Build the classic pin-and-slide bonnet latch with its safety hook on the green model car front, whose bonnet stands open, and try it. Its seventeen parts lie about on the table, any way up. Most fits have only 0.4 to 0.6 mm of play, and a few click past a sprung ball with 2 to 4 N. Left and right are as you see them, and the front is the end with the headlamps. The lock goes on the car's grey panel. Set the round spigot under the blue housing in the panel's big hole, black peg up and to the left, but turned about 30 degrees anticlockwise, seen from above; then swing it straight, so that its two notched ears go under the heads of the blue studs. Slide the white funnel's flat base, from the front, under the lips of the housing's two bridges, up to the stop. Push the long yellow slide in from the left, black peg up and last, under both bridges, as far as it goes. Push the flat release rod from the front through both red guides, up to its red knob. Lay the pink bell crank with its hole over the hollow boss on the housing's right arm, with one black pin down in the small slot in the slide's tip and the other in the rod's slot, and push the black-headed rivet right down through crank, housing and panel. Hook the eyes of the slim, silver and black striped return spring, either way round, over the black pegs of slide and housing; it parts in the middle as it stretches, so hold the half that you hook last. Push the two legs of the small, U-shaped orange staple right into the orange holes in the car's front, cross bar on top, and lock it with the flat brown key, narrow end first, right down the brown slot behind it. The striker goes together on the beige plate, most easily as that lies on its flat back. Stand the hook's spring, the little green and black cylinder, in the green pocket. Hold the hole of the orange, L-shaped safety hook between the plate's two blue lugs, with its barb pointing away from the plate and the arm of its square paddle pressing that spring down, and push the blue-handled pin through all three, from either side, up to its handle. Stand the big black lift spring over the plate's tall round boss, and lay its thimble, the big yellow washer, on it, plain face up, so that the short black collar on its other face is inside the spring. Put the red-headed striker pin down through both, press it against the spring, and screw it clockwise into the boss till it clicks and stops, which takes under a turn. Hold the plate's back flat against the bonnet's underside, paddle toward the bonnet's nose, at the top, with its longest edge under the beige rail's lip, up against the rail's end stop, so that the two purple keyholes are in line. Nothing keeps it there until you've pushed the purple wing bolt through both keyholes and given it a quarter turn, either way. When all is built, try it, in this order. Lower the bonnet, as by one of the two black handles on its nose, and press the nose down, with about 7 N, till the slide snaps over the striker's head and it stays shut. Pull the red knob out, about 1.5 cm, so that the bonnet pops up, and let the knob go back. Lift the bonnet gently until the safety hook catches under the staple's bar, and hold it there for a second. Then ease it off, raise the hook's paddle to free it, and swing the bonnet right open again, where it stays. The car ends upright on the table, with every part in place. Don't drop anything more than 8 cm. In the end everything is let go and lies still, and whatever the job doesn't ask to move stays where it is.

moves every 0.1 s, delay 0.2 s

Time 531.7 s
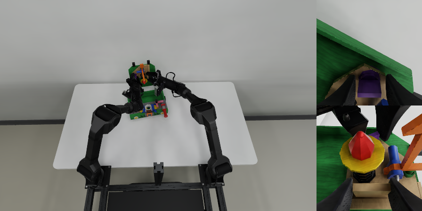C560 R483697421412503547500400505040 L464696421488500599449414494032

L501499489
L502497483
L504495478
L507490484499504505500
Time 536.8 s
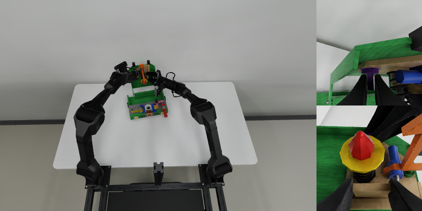C560 R483697421412503547500400505040 L466696419522572566588457518006

L500500499513493484500
L500500499513492482500
L500500499512491482500
L500501498511491481500
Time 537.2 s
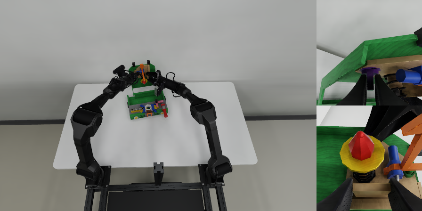C560 R483697421412503547500400505040 L466696419526559576581443516007

L500501498510492480500
L501501498509493479500
L501501498508494480500
L502501498508494480500
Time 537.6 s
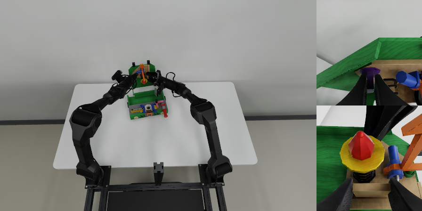C560 R483697421412503547500400505040 L466696419528543586566426515007

L502501498507495479500
L502501498507495478500
L502501498506496477500
L502501498506496478500
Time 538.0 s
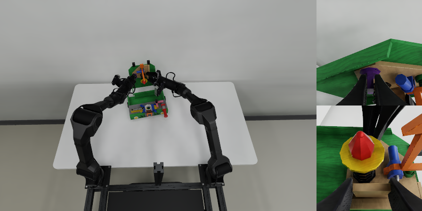C560 R483697420412503547500400505040 L465696419530529591547413512007

L502501498506497478500
L502500498505498477500
L503500498505498477500
L503500498505499477500
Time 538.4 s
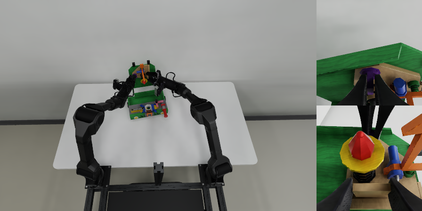C560 R483697420412503547500400505040 L465696419530516594525403509007

L502500498505500477500
L503499498504500483500
L503499498502500491500
L502500498501500496500
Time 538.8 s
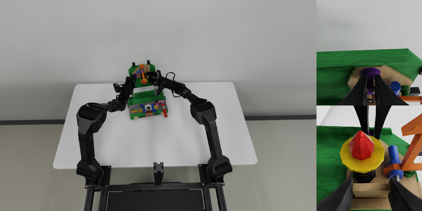C560 R483697421412503547500400505040 L465696419530504595501400504006

L503500498
L503500498
L503500498
L503499498
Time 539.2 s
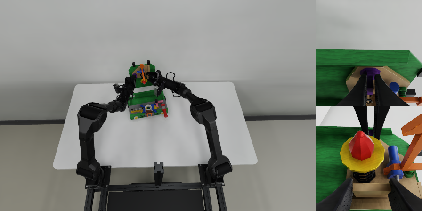C560 R483697421412503547500400505040 L465696419530502595496400504006

L503500498
L503500498
L502500498
L502500498
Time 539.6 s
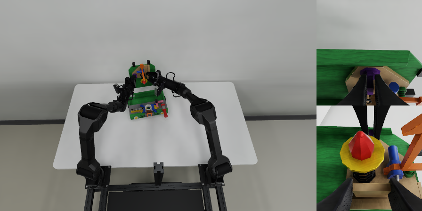C560 R483697421412503547500400505040 L465696419530501595495400503006

L502500498
L502500498
hold
hold
hold
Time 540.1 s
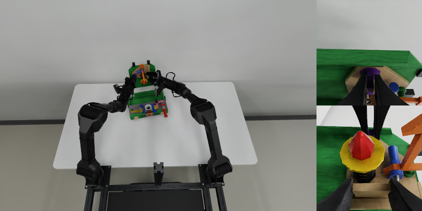C560 R483697420412503547500400505040 L465696419530501595495400503006

hold
R500503500
R499505499500500499490
R499504499500500499514 L501500500500501501510
R499504499500500499512 L501500500500501501510
R499504499500500499509 L500499501500501500506
R499508499502500497500 L494496504
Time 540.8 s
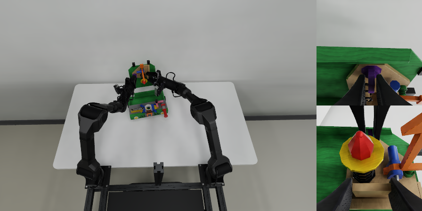C560 R483696420412502547501400506045 L466697418531502595495400504013

R499508499502500496500 L492496505
R499508499502500497500 L493496505
R499508499502500497500 L494496504
R499507499 L497496503
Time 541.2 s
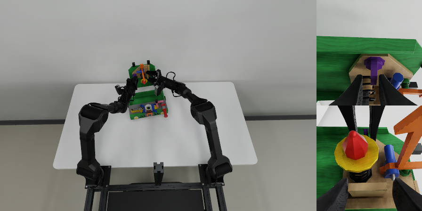C560 R484696421412502547501400506050 L467697418532502595495400504016

R503507497 L497497497
R508507495 L497498492
R514506491 L495499484
R520506490 L493500479
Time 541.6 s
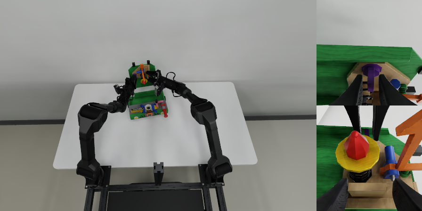C560 R484696420412502547500400503050 L465696418531502595494400504016

R525503489494502500500 L485497475498498503500
R527499490489504500500 L478494474496497506500
R519498496479508501500 L467488482489495514500
R509501501471512502500 L457486490482493520500
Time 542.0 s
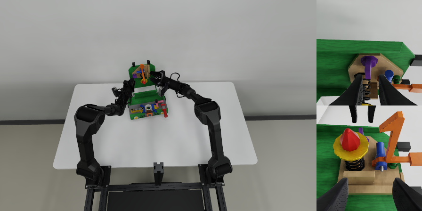C560 R491692417412501548501400504050 L463695412531504595496400505016

R505503505466516503500 L450484486476493523500
R505503506465519504500 L447484477474494524500
R506502504466520507492 L449484465473496522500
R509502503467522508492 L451484456473497521500
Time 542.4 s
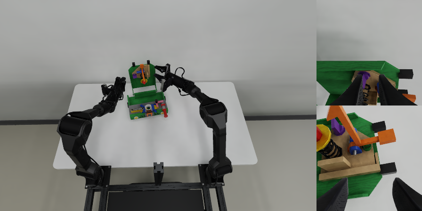C560 R496682419420507559511404527050 L449688407521526594514404524016

R511502502469523510492 L456485447474499518500
R511503502471524511495 L460486442475500517500
R509505501473524513493 L467488437476501514500
R508506501475524515495 L471489434477501511500
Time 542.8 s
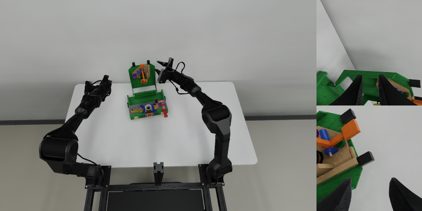C560 R500673420434517573534420550041 L432680393509555583533420550016

R505506502477524516493 L475490432478502510500
R502504503479525518495 L478490431479502509500
R495506503480525520493 L484492434481502507500
R490509502481525521495 L487493438483502505500
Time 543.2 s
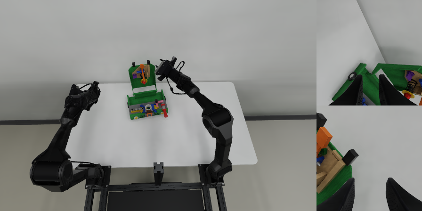C560 R502668421450525583562443554034 L422674371501574567542439567016

R482515501483524522494 L492497461489502504500
R476524501484524521495 L497500481494502502500
R474531501486523520500 L500502495497502501500
R474532501487522518500
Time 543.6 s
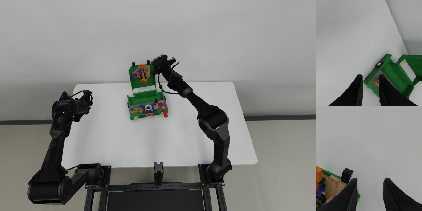C560 R498663421465528589587475542027 L418671354497583555545452575016

R480532511491518513500
R485533521494513507500
R492531517495508501500
R498529510496505497500
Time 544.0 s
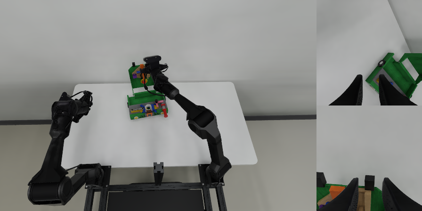C560 R489666422476530592597502525026 L418671353497584554546453575016

R501525504497503495500
R501521503497503494500
R501521503497502494500
R501522502498502494500
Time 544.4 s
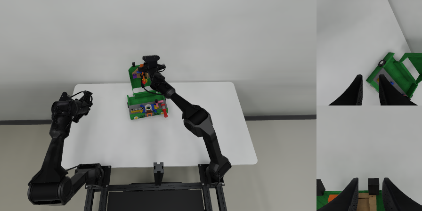C560 R488669425478531592598507521026 L418671353497584554547454575016

R500520501498501495500
R500514500498501496500
R500509500499501497500
R500504499
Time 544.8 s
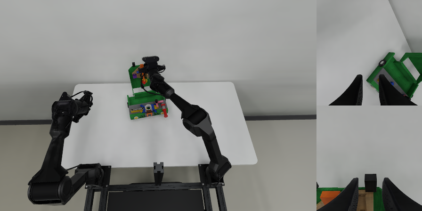C560 R489672426481533592598504519026 L418671353497584554547454575016

hold
hold
hold
hold
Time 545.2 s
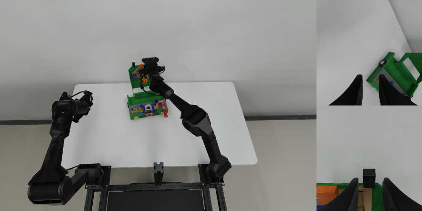C560 R489674426482534592598502518026 L418671353497584554547454575016

hold
R499500505
R497501509
R497502512
R498502509
R500502508
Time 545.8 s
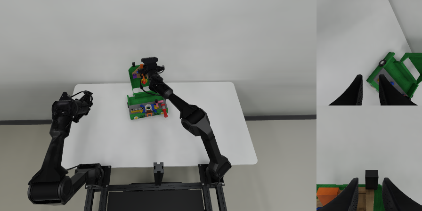C560 R488675427482534592598501519026 L418671353497584554547454575016

R502500509
R502500511
R502501512
R501501510
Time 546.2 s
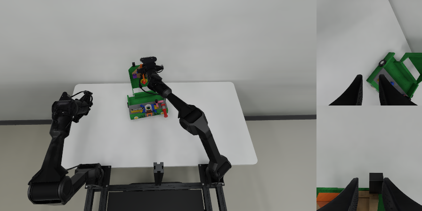C560 R486676429481534592598501519026 L418671353497584554547454575016

R502501507
R503500504
R503499503
R503499503
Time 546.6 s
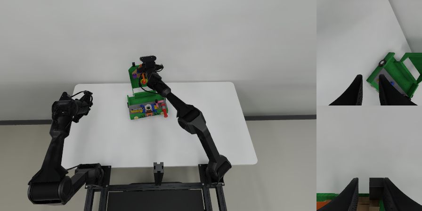C560 R486677431482534592598501519026 L418671353497584554547454575016

R503499503500500501474
R503498503500500501474
R498498501500499501485
R498498501501499501485
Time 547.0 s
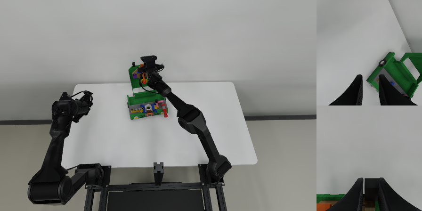C560 R487677431483535592598501518016 L418671353497584554547454575016

R499498501501499501485
R499498501
R499499501
R498498501
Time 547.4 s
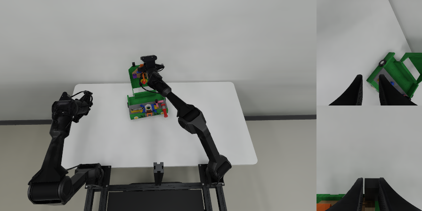C560 R487677431482535592598501519016 L418671353497584554547454575016

R499498501
R499498501
R498498501
R499498501
R499498501
R499498501
R499498501
R498498501
R499498501
R499498501
R499497495499499501490
R500496489497499500490
R501496484495499500490
R502495479494500500490
R505495468490500499490
R507496458487501498490
R506497462488501498490
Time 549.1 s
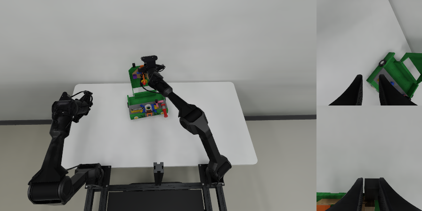C560 R488676428481538590598501520016 L418671353497584554547454575016

R507500459487501498490
R508503455485501498490
R507504460487501498490
R507507458486501498490
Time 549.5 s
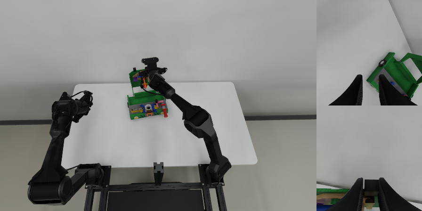C560 R490675417482549585598501520016 L418671353497584554547454575016

R508510455484501498490
R507510459486500498490
R507514457485501498490
R508518454484501497490
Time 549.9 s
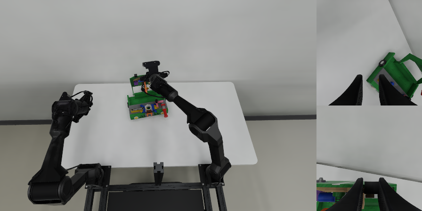C560 R492676406484559579598501520016 L418671353497584554547454575016

R508517459485501497490
R507521457484501497490
R508525455483501497490
R507525459484501497490
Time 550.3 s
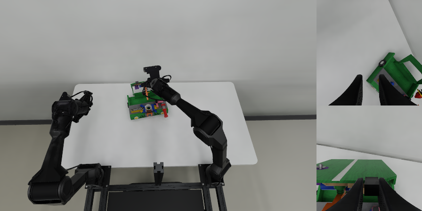C560 R494679396485568571598501520016 L418671353497584554547454575016

R507529458483501497490
R508534456482501497490
R507533459483501497490
R507538458482501496490
